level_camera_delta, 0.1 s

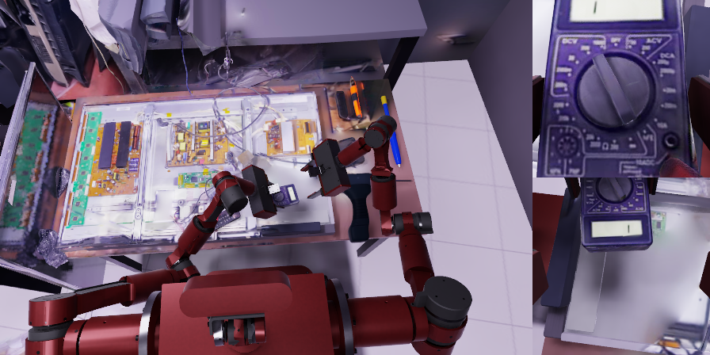R 125 1053 443, -54 84 -10, -19 -1 98, 91. L 20 1111 412, 52 84 14, 25 0 -97, 75. Camera 1244, -1 92 40, 100 1 0

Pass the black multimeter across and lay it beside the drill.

R477514491500495500501 L504498500500502500460
